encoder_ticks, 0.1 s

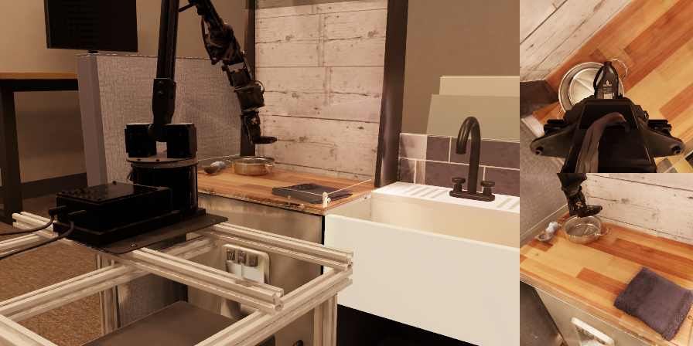R joints 22 14 14 -13 56 71, 343 98 86, 20 -17 -96, -66 -75 -1, 24. Camera -516 -560 203, 79 59 -18, 60 -80 0
2294,2205,2204,1896,2685,2861,24

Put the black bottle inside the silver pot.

2338,2308,2160,1859,2679,3025,0
